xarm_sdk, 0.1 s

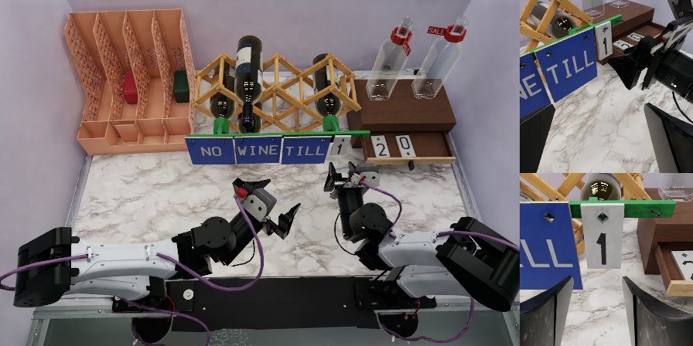R 289 -171 162, 99 4 12, 4 -100 -2, 46. L 173 -10 236, 73 -67 9, -68 -74 0, 86. Camera -170 42 941, 49 -1 -87, -1 -100 0
right.set_servo_cartesian([289.0, -170.6, 162.1, -10.4, -82.7, -167.2])
right.set_gripper_position(456)
left.set_servo_cartesian([172.7, -10.2, 235.6, -0.5, -85.0, 137.9])
left.set_gripper_position(842)

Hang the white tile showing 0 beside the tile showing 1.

right.set_servo_cartesian([260.7, -177.4, 165.3, 0.3, -84.1, -179.7])
right.set_gripper_position(455)
left.set_servo_cartesian([172.7, -10.2, 235.8, 0.7, -85.0, 136.7])
left.set_gripper_position(843)
